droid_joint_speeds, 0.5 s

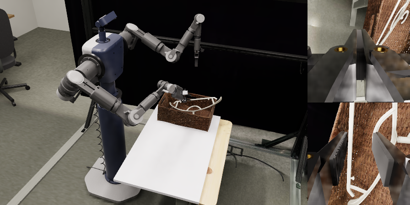R joints -36 97 28 -75 39 54 61, 525 206 174, 40 67 -62, 26 -73 -63, 29. L joints -156 -99 65 -91 21 148 11, 506 463 312, 10 -26 -96, 17 -95 28, 0. Camera 867 -1477 1297, -28 78 -56, 94 34 0

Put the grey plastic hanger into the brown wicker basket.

[0.10, -0.17, 0.03, -0.45, 0.04, 0.32, 0.20, 0.58, 0.00, 0.00, 0.00, 0.00, 0.00, 0.00, 0.00, 1.00]
